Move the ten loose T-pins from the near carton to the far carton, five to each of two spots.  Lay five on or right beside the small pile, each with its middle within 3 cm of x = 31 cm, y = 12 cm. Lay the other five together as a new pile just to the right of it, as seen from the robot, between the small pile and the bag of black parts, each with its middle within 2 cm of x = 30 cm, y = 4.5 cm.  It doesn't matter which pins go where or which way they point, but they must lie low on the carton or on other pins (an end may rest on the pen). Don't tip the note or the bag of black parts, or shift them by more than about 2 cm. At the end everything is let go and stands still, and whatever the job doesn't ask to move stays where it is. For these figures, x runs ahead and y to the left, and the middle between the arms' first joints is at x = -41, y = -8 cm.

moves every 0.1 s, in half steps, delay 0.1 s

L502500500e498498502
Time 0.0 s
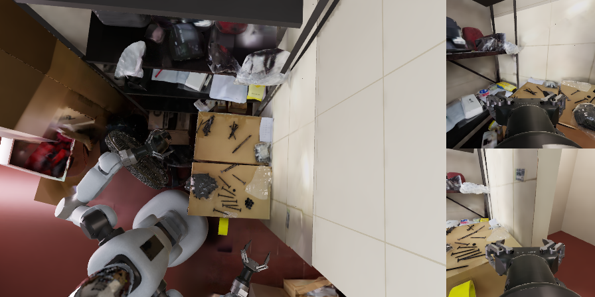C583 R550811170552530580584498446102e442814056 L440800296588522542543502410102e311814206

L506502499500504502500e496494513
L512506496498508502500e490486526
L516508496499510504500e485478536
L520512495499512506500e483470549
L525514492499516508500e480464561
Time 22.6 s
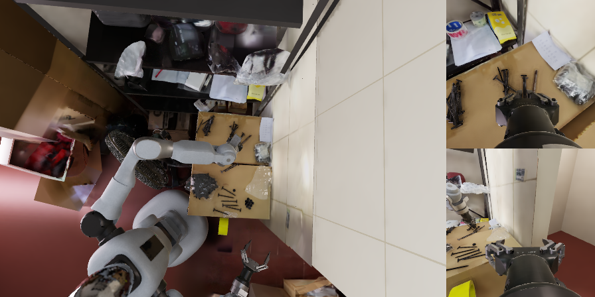C583 R550811170552530580584498446102e442814056 L526850304526589538582500443013e419749279

L498482500502508500500
L500462498502518500500
L497444476500530498500
L492442457500538500500e450468521
L485454439500540500500e454472517
L490462429498538498500
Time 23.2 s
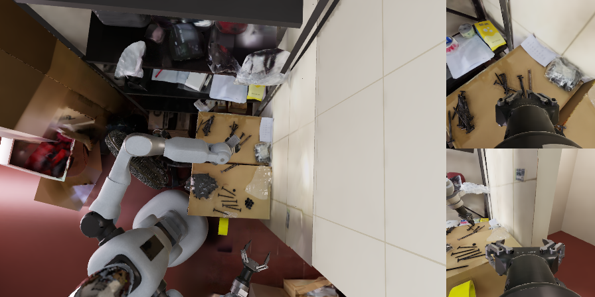C583 R550811170552530580584498446102e442814056 L524840299534588532567501426013e412744282

L491476451500524500500
L487484451500524502500
L485484437500532502500
L487486453500524500500e487458496
L489490449500524500500e491452491
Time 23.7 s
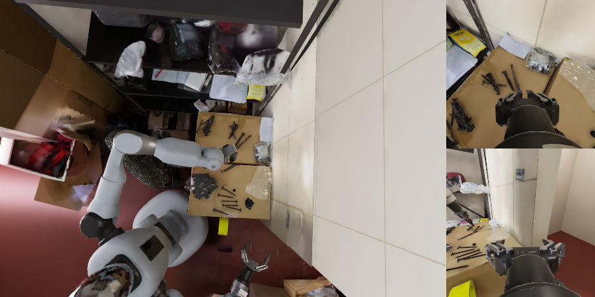C583 R550811170552530580584498446102e442814056 L522834284541589521545500411013e405739284

L484488442502530500500
L485494450500524500500
L485496450498524502500e496460488
L485492437500532500500e500446484
L488492455502524500500
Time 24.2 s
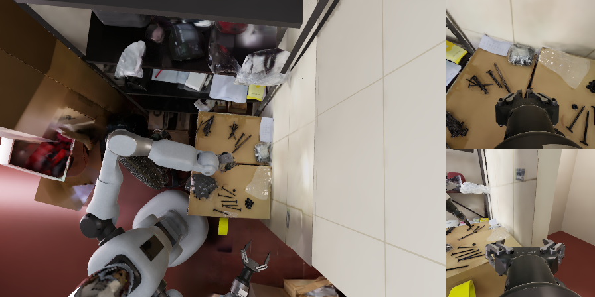C583 R550811170552530580584498446102e442814056 L520831270546588511523500403013e403730282

L483500452500522502500
L483498440500532502500e503460481
L487496451500524500500e509448475
L486496458502522500500
L481498440500530502500
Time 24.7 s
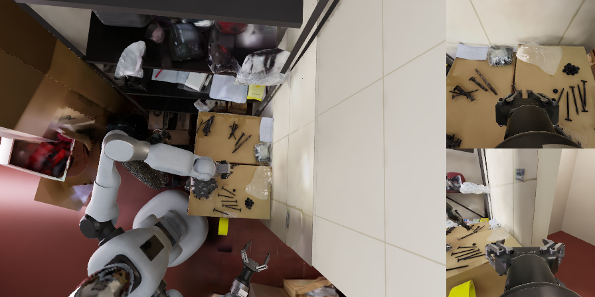C583 R550811170552530580584498446102e442814056 L517830257547588500500501400013e404720278

L485500450500524502500e513462476
L489498449500524500500e520452467
L484502444502530500500
L486504456500522500500
L488508459500520500500e520470471
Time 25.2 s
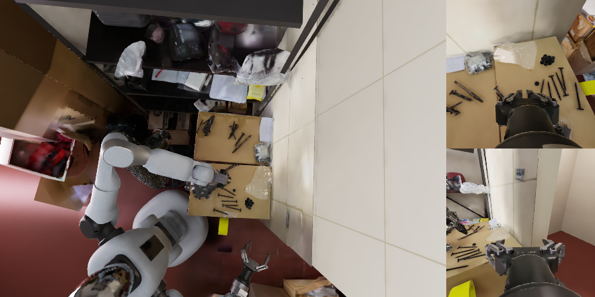C583 R550811170552530580584498446102e442814056 L513830243546588489476501403013e407713274

L490510459500522500500e527464464
L487512464502522502500
L488512475500516502500
L493512479500512500500
L495514482500510500500e516490484
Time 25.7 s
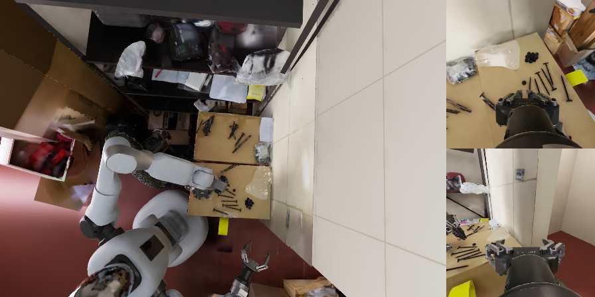C583 R550811170552530580584498446102e442814056 L511832234543588482460501409013e411709269

L494514485498508500500e518488481
L495510493500506500500
L495510495502506500500
L496510488500508500500
L494512487498508502500
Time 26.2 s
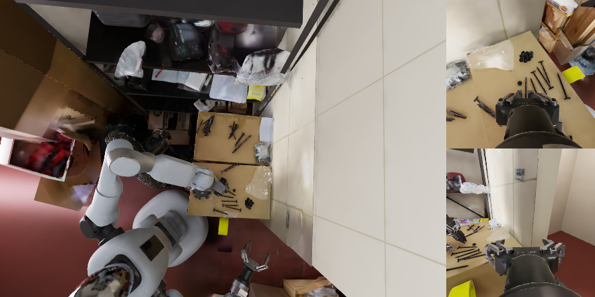C583 R550811170552530580584498446102e442814056 L511835230542588479453501412013e414708267

L497508494
hold
hold
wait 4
L500506502
L500512502
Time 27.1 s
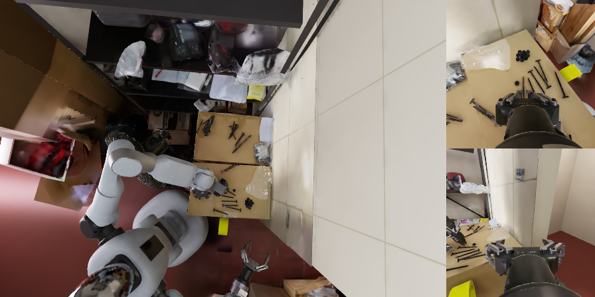C583 R550811170552530580584498446102e442814056 L510836229541588477451500413013e415709267

L498514500
L500514500
L500516502
L500510502
L500506502
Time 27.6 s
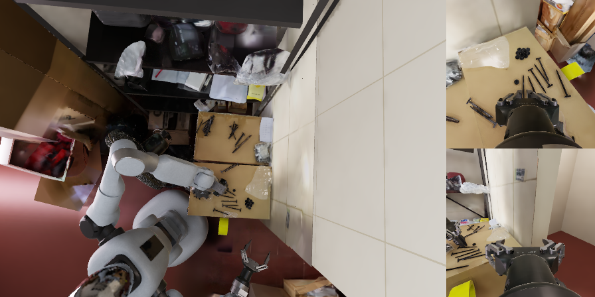C583 R550811170552530580584498446102e442814056 L510840229541588477451500413013e416711267

L502504502
L502506502e497512510
L500508502e497514510
L502506500
L500500500
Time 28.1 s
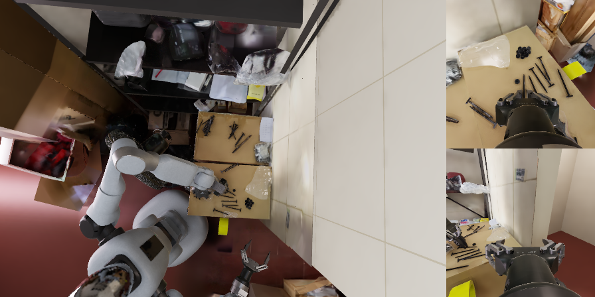C583 R550811170552530580584498446102e442814056 L510841229541588477451500413013e416713268

L500500500
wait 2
L500500500500500500487
L500498500500500500487
L500498500500500500494
hold
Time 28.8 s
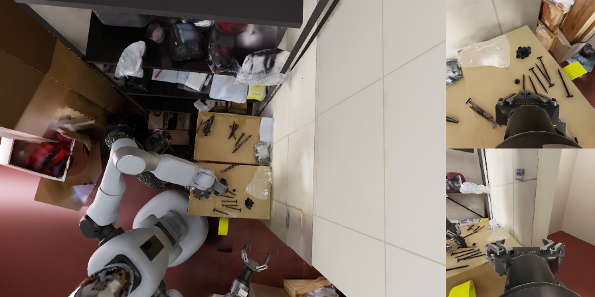C583 R550811170552530580584498446102e442814056 L510841229541588477451500413003e416713268

L500474500
L500450500
L504460497
L502486498
hold
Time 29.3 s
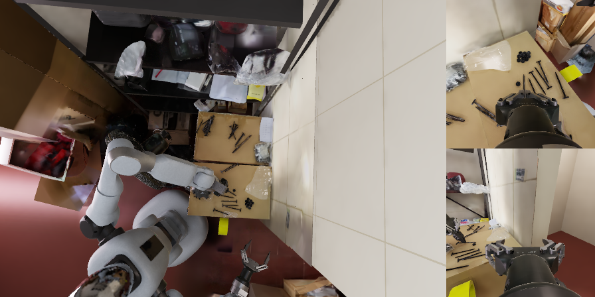C583 R550811170552530580584498446102e442814056 L511835229541588477451501413004e413709268

hold
hold
L502488514500490500498
L506478529500480500498
L512474553500472498498
L513478565500466500498
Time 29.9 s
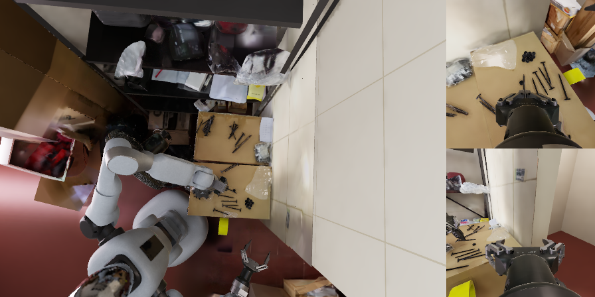C583 R550811170552530580584498446102e442814056 L511832233543588481460500408004e412708268

L508488545502478500498e498478484
L511494547502478498498e503478481
L511498563502468500498
L509498551502476500498
L511498549502478500498
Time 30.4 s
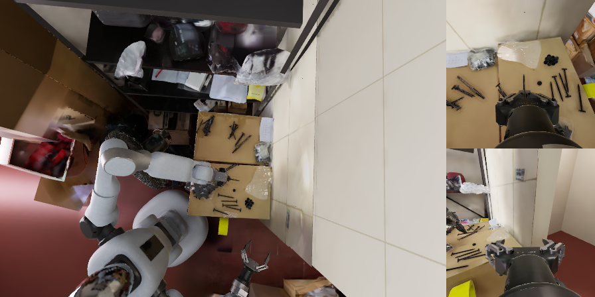C583 R550811170552530580584498446102e442814056 L514830247546588492484500401004e410705267

L511502565500468500498
L507502551500476500498
L507504551502476500498e511498492
L511506563500468500498e515500492
L511502551502478500498
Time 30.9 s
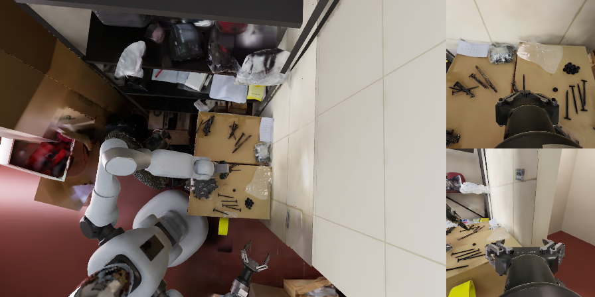C583 R550811170552530580584498446102e442814056 L516831260547588503508499400004e411706267

L512504553502478500498
L513508563502468500498
L509506551502476500498
L511504547502478500498
L511508563500468500498e505532521
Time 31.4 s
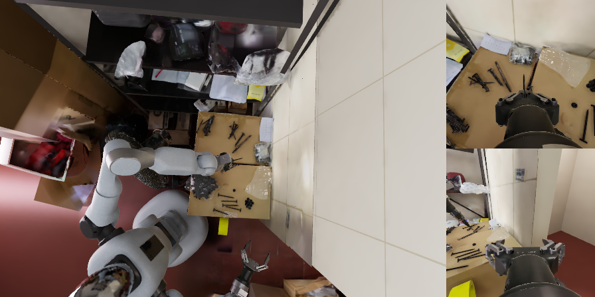C583 R550811170552530580584498446102e442814056 L518832273545588514530500405004e413708267

L509506549502476500498e496536527
L511506547500476500498
L516506556500468500498
L513504549502478498498e501538522
L513506549502478498498e496548529
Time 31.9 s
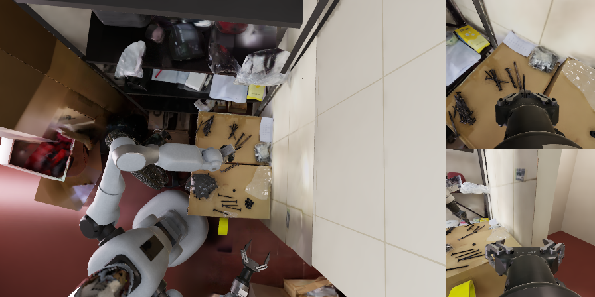C583 R550811170552530580584498446102e442814056 L520834287539589525553501415004e415715270

L512516559498468500498
L514510542500478498498
L514514542502476498498e508548517
L508526543500470500498e511564521
L507528535498476498498
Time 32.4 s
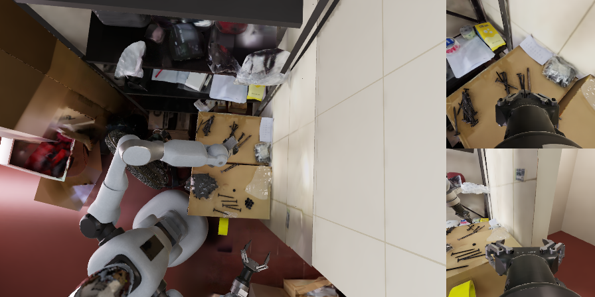C583 R550811170552530580584498446102e442814056 L522838298532588534570501429004e417725275

L507524521500482498498
L505528509502482500498
L502530500500484500498e506556513
L502520500500490500498e493556519
L502516502
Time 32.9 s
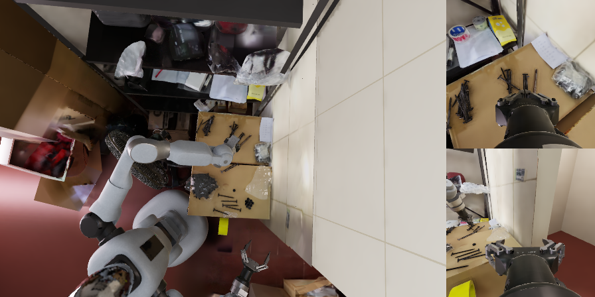C583 R550811170552530580584498446102e442814056 L522845302527588538581501441004e420737277

L504514499
L502514502e492536511
L502514500e488546514
L500516498
L502508500
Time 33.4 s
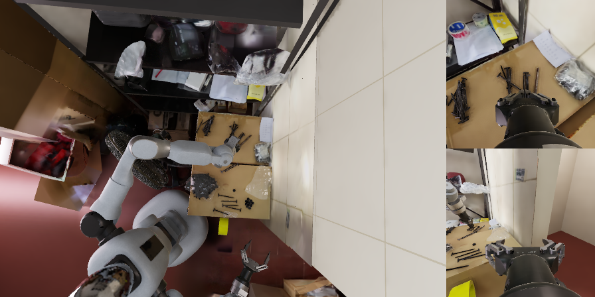C583 R550811170552530580584498446102e442814056 L522849302526588539581501442004e418745280

L502504502500500500514e493528507
L502504500500500498511e491532507
L500506500498498498508
hold
hold
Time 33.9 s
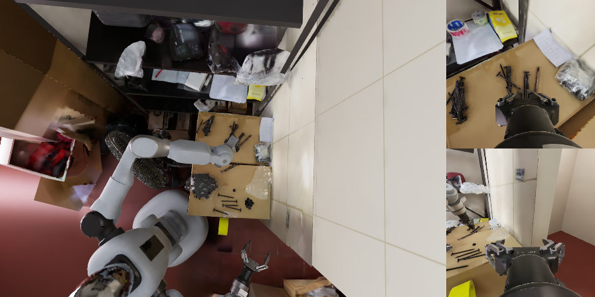C583 R550811170552530580584498446102e442814056 L522850303527588538582500442013e416750281

hold
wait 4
L499474496500510500500
L499448492500518500500
L495430464502528500500
L488432429502536500500
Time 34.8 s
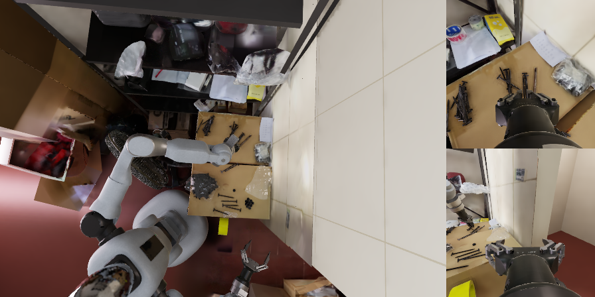C583 R550811170552530580584498446102e442814056 L522844301529589536576501436013e413747282

L486452415500534498500e458480514
L487468421498528498500e465490511
L484480428498526500500
L486480427500526500500
L486482429500526500500
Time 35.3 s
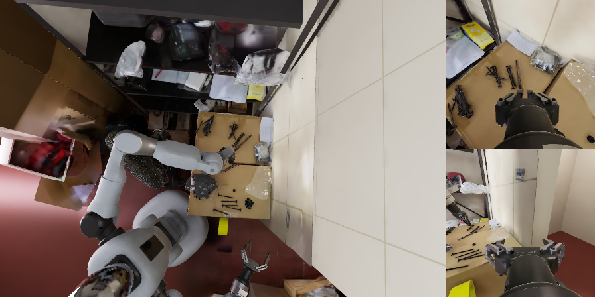C583 R550811170552530580584498446102e442814056 L518834283538589527557501418013e405741285

L486484427500526500500
L486486429500526500500
L485488425500526498500e491466495
L484488428500526498500e495460493
L480492432502526500500
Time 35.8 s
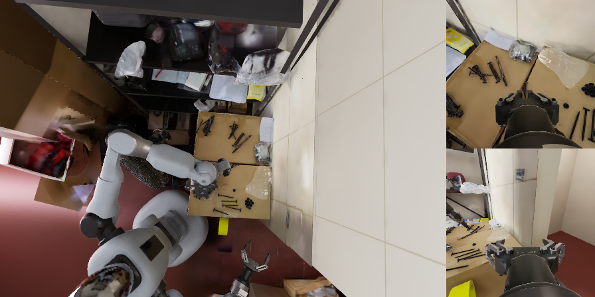C583 R550811170552530580584498446102e442814056 L515831264544588517537500407013e402736285

L480496428502526502500
L482498428500526502500e505468489
L484496428500526500500e506460485
L482496432502526500500
L480500432500524500500
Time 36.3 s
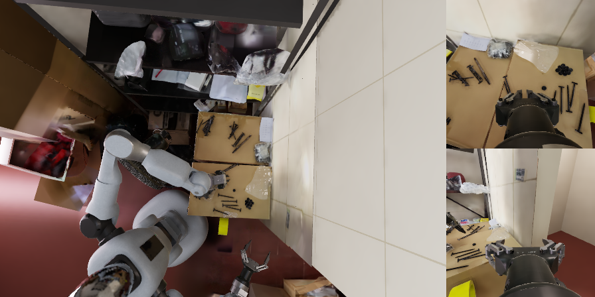C583 R550811170552530580584498446102e442814056 L511829246546588508515501401013e402729282

L480506430500524500500e512468484
L484506434500524500500e517460477
L484510448502522502500
L486508462500516500500
L488512469500512500500e514476484
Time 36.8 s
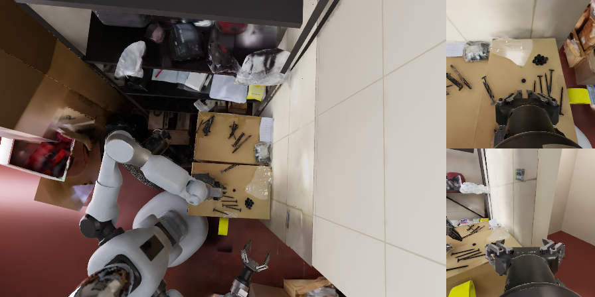C583 R550811170552530580584498446102e442814056 L508831230547588498495501400013e406723279

L490518475500510500500e517470479
L494516485502508502500
L495512491500506502500
L497510490500506500500
L495512491e512478484
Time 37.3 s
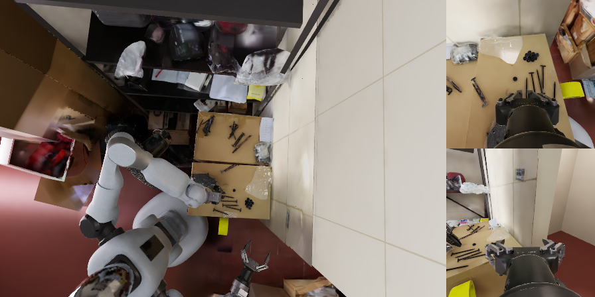C583 R550811170552530580584498446102e442814056 L507834225547588495487501401013e409720276

L494512489500504500500e515472478
L495508491500506500500
L495506497
L498504498
L498504500e505488491
